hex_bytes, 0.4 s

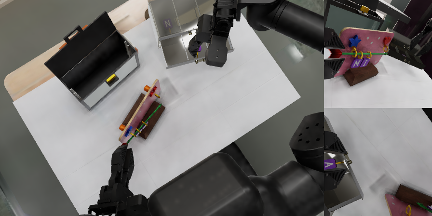R 118 1229 367, -11 98 -15, -98 -9 15, 29. L -107 1223 73, 10 45 89, 50 75 -44, 18. Camera 1338, 0 99 16, 100 0 0

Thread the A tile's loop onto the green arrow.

77581E8298AC7C572BB8A800800800800800800FFF
